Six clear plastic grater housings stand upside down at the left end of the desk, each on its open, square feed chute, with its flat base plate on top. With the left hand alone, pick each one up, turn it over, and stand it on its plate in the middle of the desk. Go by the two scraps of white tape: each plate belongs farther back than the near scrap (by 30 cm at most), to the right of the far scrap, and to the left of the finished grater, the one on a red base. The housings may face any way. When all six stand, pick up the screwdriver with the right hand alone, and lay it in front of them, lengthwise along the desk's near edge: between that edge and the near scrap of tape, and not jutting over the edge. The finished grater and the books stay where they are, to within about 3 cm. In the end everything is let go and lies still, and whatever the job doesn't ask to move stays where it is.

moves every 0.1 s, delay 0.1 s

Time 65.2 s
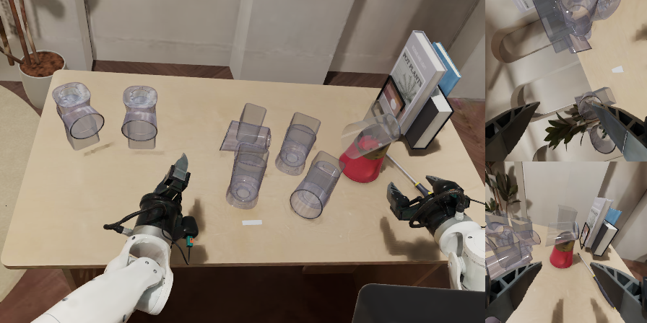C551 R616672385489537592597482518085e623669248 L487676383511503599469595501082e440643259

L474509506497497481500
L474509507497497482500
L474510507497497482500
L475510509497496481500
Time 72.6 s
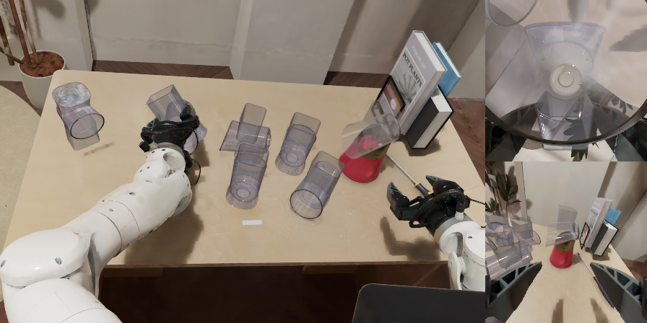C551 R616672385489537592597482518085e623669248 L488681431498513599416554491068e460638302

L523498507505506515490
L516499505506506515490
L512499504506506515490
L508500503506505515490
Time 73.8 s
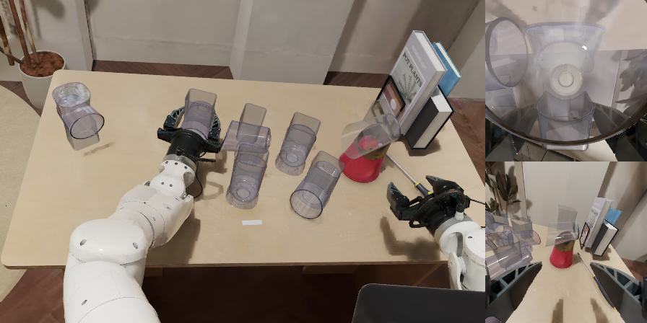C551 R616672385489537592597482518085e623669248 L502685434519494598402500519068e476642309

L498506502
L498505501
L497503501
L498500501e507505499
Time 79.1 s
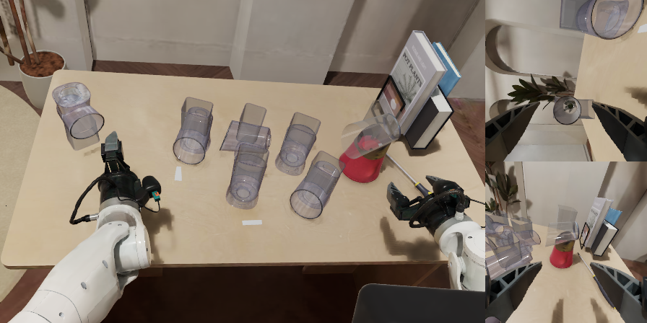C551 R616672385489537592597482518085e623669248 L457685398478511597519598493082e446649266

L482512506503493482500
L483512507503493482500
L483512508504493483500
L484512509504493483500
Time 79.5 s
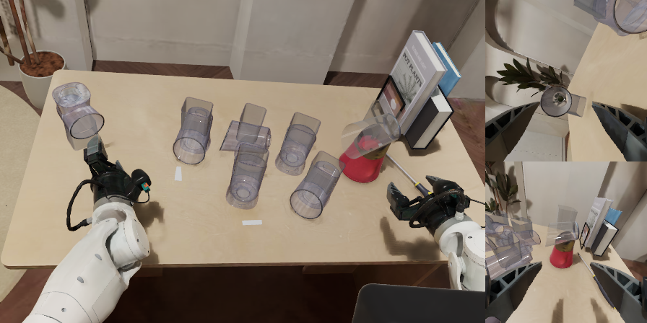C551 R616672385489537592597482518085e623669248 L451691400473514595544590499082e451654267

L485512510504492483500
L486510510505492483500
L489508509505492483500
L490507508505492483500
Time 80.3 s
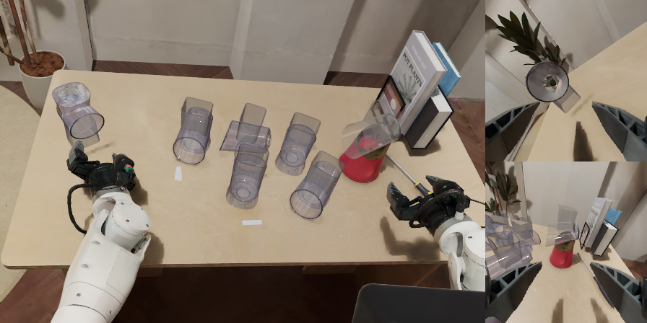C551 R616672385489537592597482518085e623669248 L444698407461520590579557522082e464662273

L494503505506491483500
L495503506507491484500
L496504505507491484500
L495504505507491484500
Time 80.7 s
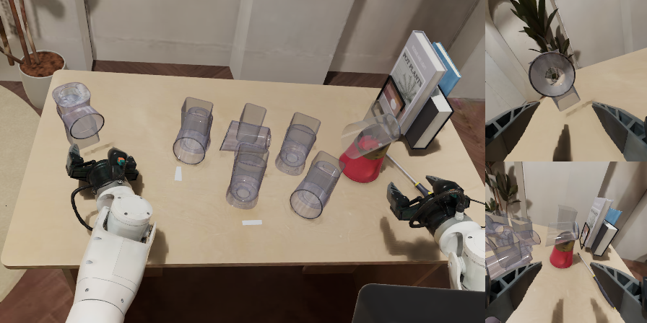C551 R616672385489537592597482518085e623669248 L442700409456523587587534536082e471664277

L495502505507491484500
L495503505507491484500
L495503505508491484500
L495503505508491484500
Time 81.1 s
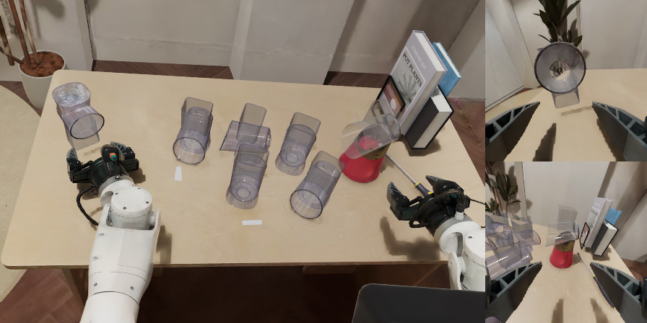C551 R616672385489537592597482518085e623669248 L441702410451525583587509549082e476665280

L497501503505495491500
L498499501502498498500
hold
hold
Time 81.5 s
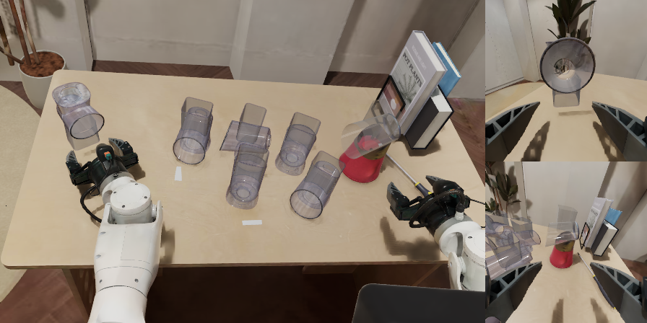C551 R616672385489537592597482518085e623669248 L440702411449526582585500553082e479664283

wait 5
L493501512
L485502523
L482501529
L482502529
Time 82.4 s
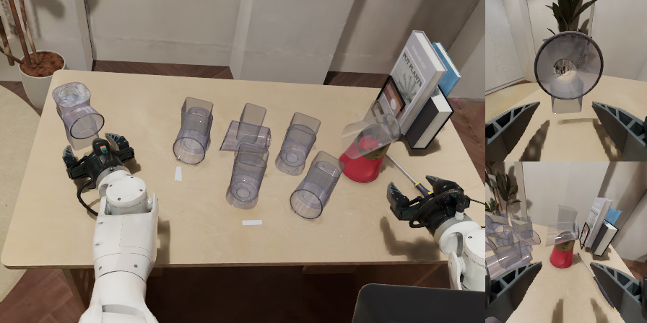C551 R616672385489537592597482518085e623669248 L435703418449525582585500553082e480659292

L485502524
L488501519
L494500510499500500460
L498499504499500500460
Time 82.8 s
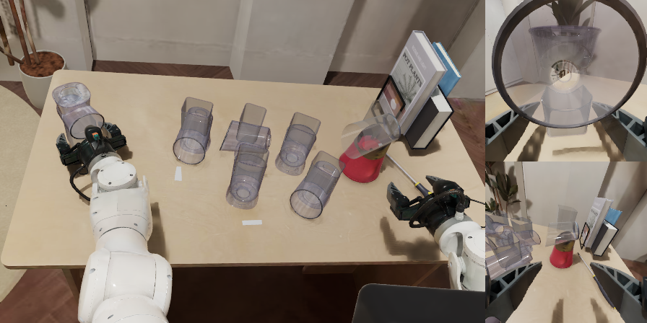C551 R616672385489537592597482518085e623669248 L431703426449525582585500553069e481648305

L500501500499500500460
L500501500499500500460
L501501500500500500460
L507494496498503505490
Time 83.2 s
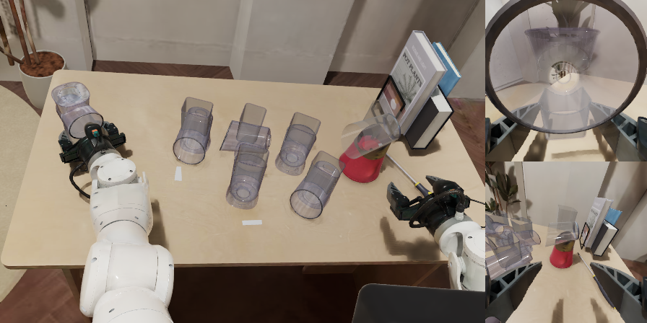C551 R616672385489537592597482518085e623669248 L431703426448526582585500553070e481649305

L508492495497503505490
L513485491497505509490
L520475486495506512490
L528468482494508514490
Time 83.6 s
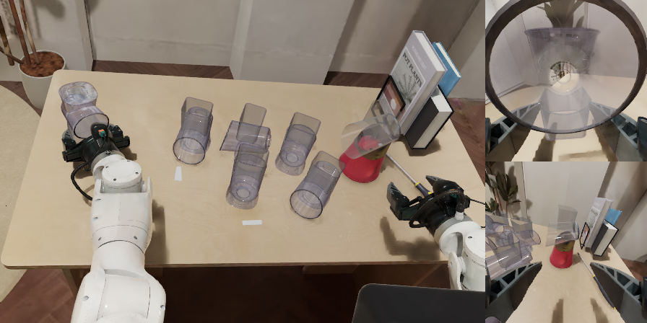C551 R616672385489537592597482518085e623669248 L436698422450526583587514548070e477656295

L531465481495508514490
L531464481495507515490
L531465481495507515490
L532465481496508514490
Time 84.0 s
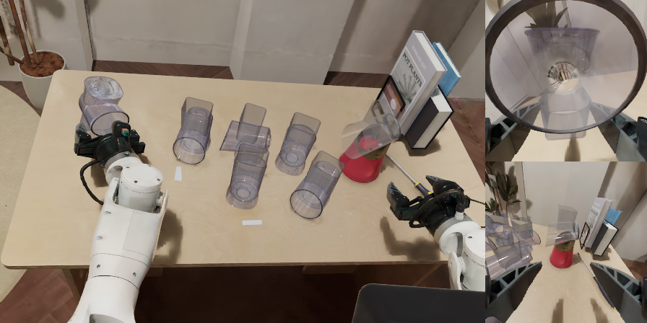C551 R616672385489537592597482518085e623669248 L448685414454523586586536537070e472663282

L519478488498505508490
L507491496500501503490
hold
hold
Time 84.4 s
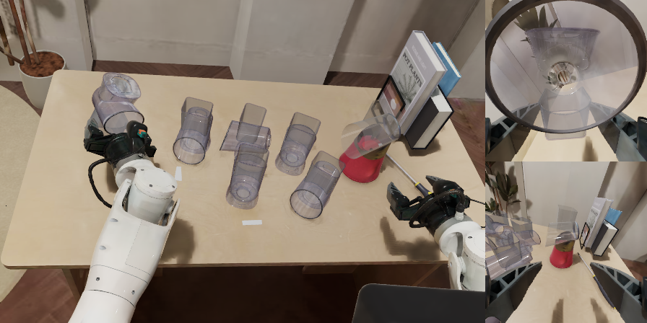C551 R616672385489537592597482518085e623669248 L452680411455521587584543533070e469663277

hold
hold
L499499500489505520490
L499499500477510541490
L499498501473513549490
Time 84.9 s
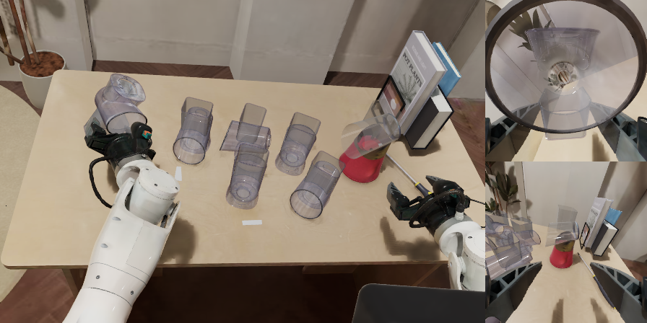C551 R616672385489537592597482518085e623669248 L452680410455522587570569519070e464659279

L501498502474513549490
L500498501474512549490
L500498501474512549490
L508495493483511536490
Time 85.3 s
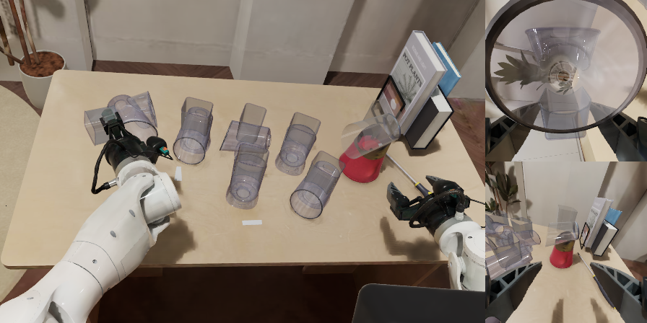C551 R616672385489537592597482518085e623669248 L453681410455522587506598479070e452647284

L517494485492510522490
L526497483496510516490e490493491
L527499485496510516490e493495493
L527501485496509516490
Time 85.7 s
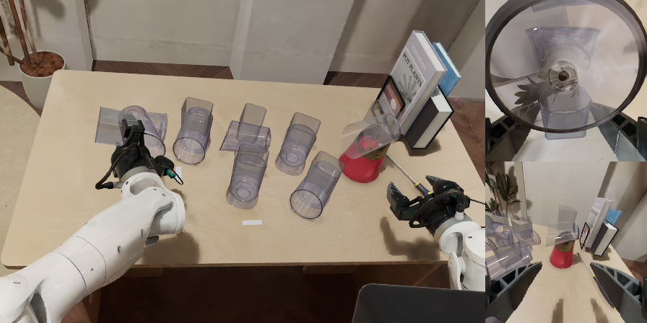C551 R616672385489537592597482518085e623669248 L461679405462516591474593473070e446640285

L528500487497508516490
L529499489497508516490
L529501490497508516490
L530502490498508516490
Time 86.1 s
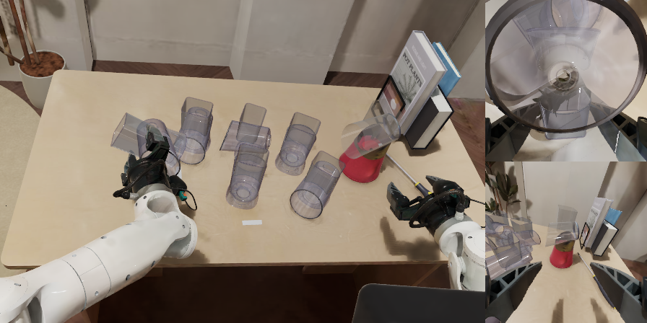C551 R616672385489537592597482518085e623669248 L472679399470511595449582474070e445639285

L530501491498508516490
L531501492498508516490
L530500493499507516490e505506501
L531501494500507516490e508513498
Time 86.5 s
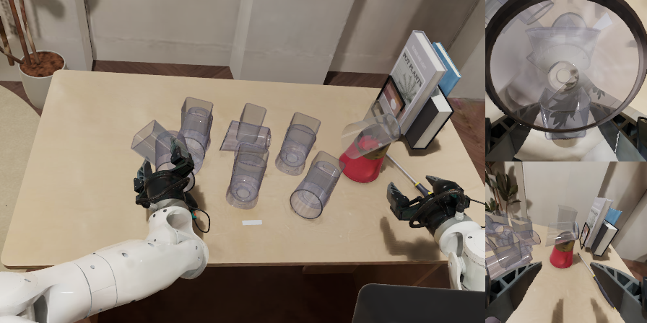C551 R616672385489537592597482518085e623669248 L484678396478505598428566480070e446639286

L530505493499506515490
L527505494499506516490
L526504495500507516490
L520503497501506516490e505511494
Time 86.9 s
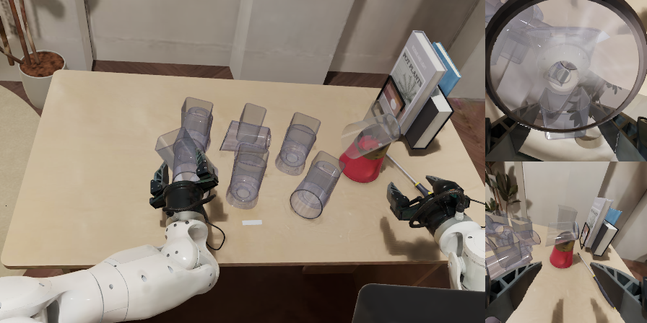C551 R616672385489537592597482518085e623669248 L495679393487501599413548488070e449642286

L515504498501506517490e504511492
L508506497501504516490
L507504498501504516490
L509504498502505516490
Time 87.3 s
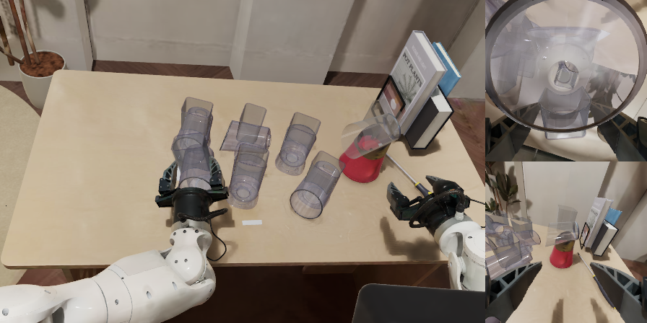C551 R616672385489537592597482518085e623669248 L501681392496496600403525497070e450644286

L509503499503505516490
L507506499502504517490
L507506499503504517490
L503507500502502509490e503506498
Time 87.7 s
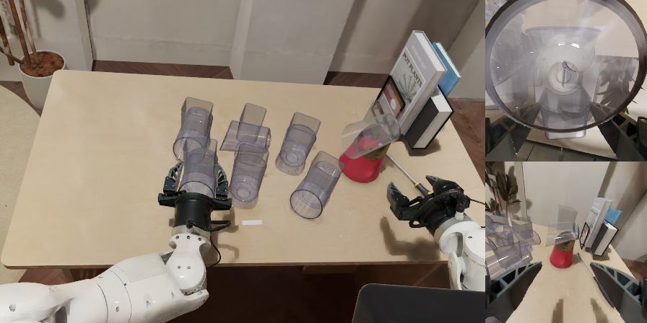C551 R616672385489537592597482518085e623669248 L505682391505490599400501505070e450644286

L500509501e504507497
L499509501
L499507501
L500507501
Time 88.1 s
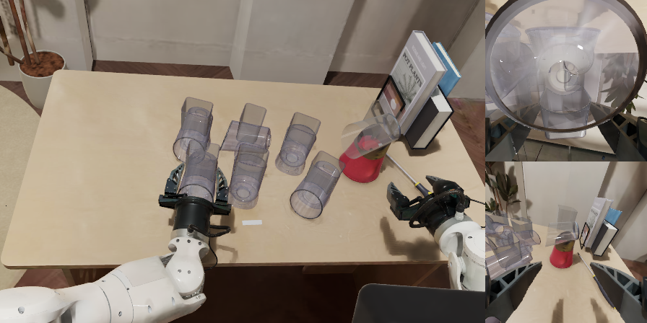C551 R616672385489537592597482518085e623669248 L505685392505490599400499505070e452646286

L500505501
L500503500
hold
hold
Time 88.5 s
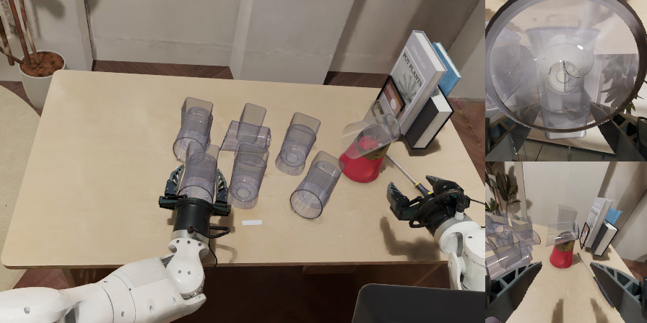C551 R616672385489537592597482518085e623669248 L505687392505490599400499505070e453647286

hold
L500500500500500500515
L500500500500500500515
L500500500500500500513
hold
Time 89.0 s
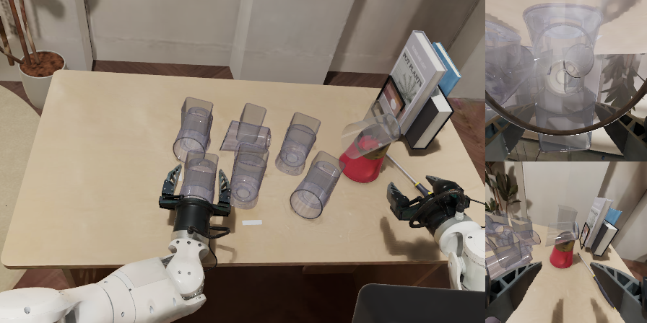C551 R616672385489537592597482518085e623669248 L505687392505490599400499505083e453647286

hold
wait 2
L499496488
L499491476
L499493468498499500500
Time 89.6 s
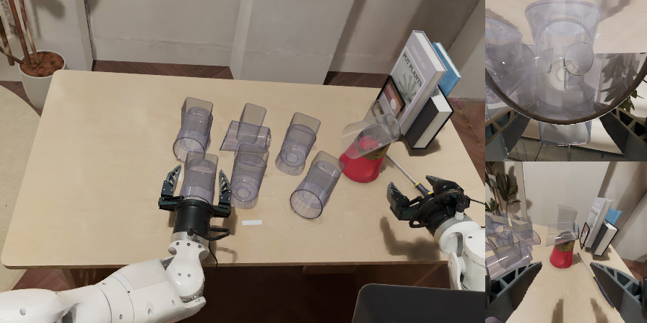C551 R616672385489537592597482518085e623669248 L504684388504490599400500504083e450646284

L500496467496498500500
L492484468496498500500
L483471470496498500500
L475466471497497500500
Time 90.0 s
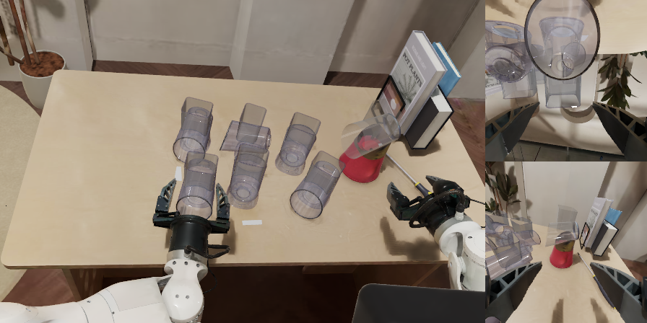C551 R616672385489537592597482518085e623669248 L501678375501495600400499501083e442639277

L473467470497497500500
L472469469496497500500
L472469469496497500500
L484481481
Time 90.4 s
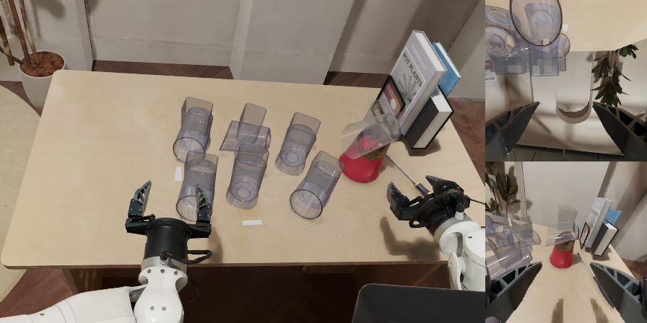C551 R616672385489537592597482518085e623669248 L489665364497499600400500497083e433627269

L494494493
hold
hold
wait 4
R512507503496498499467
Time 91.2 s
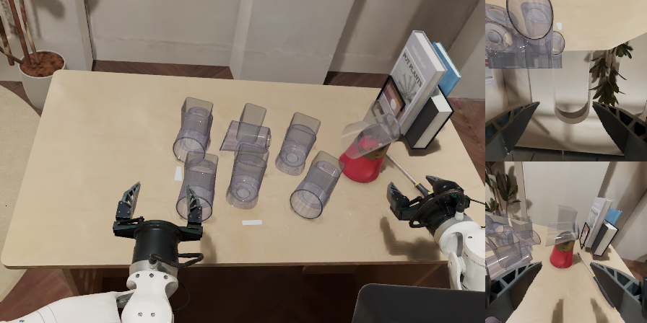C551 R616672385489537592597482518085e624668249 L488663362497500600400499497083e431622266

R524514506493497498467
R534516508492498497479
R532518508491497498500
R532518508491497498500
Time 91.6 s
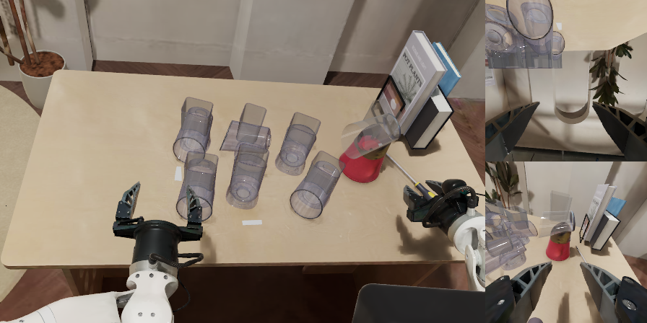C551 R626679387485547587595483526052e631665253 L488663362497500600400499497083e431622266

R533517508492498497500
R532518507492497497500
R530519507492497497500
R531519508492497497500
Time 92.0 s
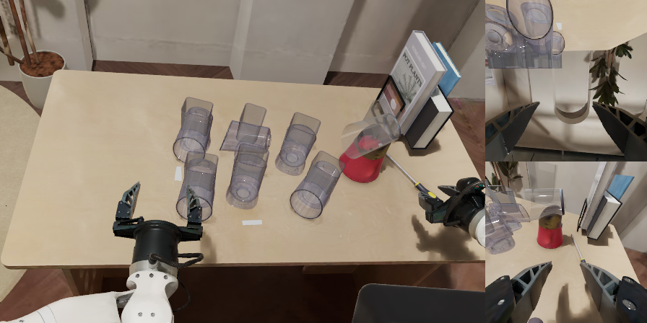C551 R638686389483558580593483532052e640659259 L488663362497500600400499497083e431622266

R529518508492497497500
R520510505495499498500
R516508504495498498500
R515510504493497498500
